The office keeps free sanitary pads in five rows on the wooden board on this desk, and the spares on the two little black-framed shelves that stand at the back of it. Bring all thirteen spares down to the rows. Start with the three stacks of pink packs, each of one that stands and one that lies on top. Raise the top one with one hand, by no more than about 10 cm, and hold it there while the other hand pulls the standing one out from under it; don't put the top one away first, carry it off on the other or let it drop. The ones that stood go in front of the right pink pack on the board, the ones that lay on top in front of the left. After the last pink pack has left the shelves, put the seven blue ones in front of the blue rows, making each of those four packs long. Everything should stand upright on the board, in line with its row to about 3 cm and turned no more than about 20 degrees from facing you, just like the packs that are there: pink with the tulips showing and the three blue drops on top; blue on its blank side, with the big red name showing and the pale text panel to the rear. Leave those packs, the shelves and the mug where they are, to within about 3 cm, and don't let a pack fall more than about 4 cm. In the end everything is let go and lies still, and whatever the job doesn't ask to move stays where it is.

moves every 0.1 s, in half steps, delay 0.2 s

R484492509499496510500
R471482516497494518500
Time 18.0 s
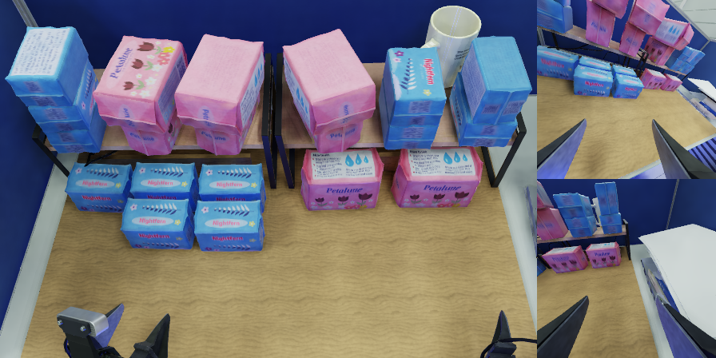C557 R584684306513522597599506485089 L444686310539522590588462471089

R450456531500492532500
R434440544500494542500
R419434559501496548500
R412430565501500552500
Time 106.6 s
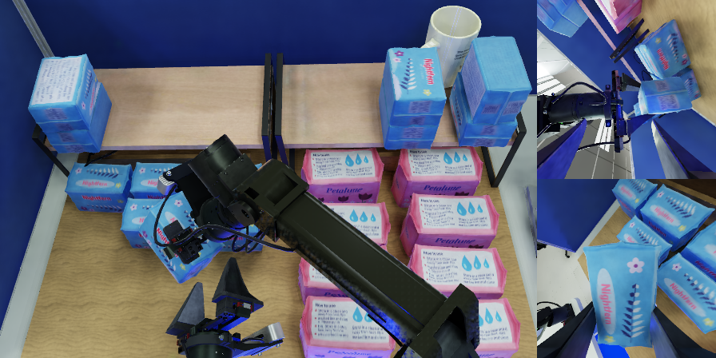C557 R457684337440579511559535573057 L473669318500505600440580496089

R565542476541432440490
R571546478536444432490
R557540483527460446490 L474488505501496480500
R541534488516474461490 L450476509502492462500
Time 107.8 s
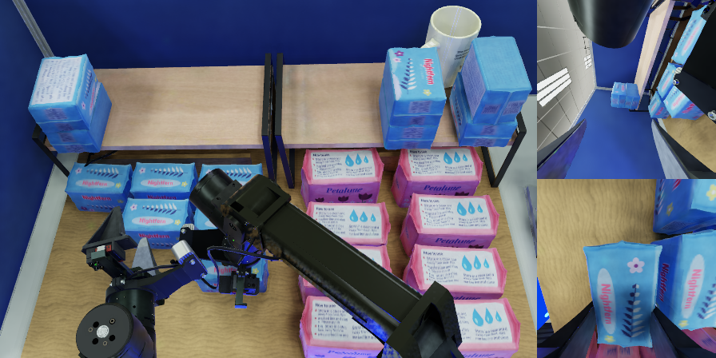C557 R474704333480597513505488599057 L442658334483501598523597503089

R498504498500500500513 L429488596508504395500
R498502496 L426488598508506391500
R500500494 L425488596508508391500
R500502494 L425488590506508393500
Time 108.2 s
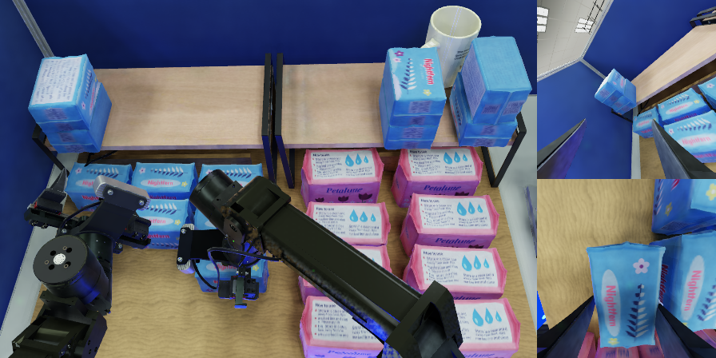C557 R474704333480597514505487599072 L425657352482508598575565509089

R500502494 L440488572505508412500
R500500494 L453490557504508430500
R500500496 L480492531504506460500
L499494510503504482500
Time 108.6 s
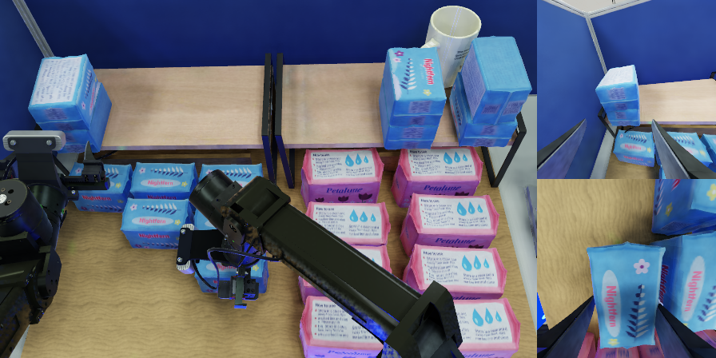C557 R474704333480597514505487599072 L409656368489513598599511510089

L508490502502504494500
L506490502
L504490502
L504490502
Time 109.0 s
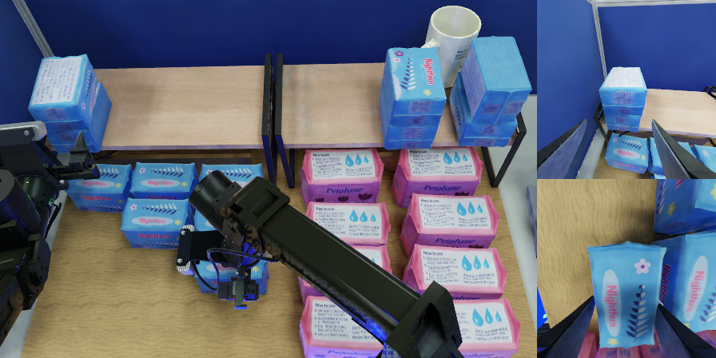C557 R474704333480597513505487599072 L407656371492515599600498509089

L504492502
L502494500
L500496500
hold
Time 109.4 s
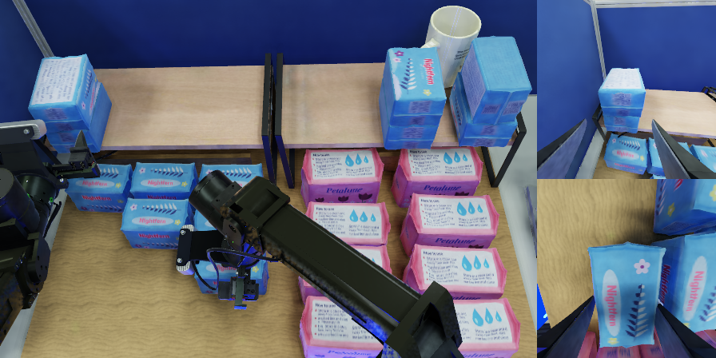C557 R474704332480597513505488599072 L407656371493514599600498508089

hold
hold
R504490498 L499498520502502502500
R506478496 L498498540504506502500
R510458493 L499504552
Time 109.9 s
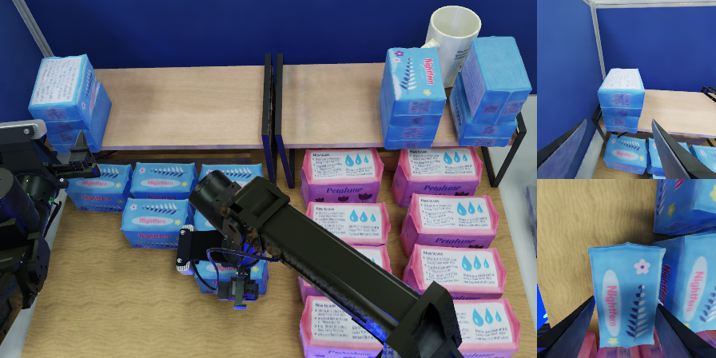C557 R474704332480597513505488599072 L407656371493514599600497507089

R512442493 L499508554
R514442493500500502516 L497506550
R516448493500500500516 L499508544
R510442501504494508509 L498508532
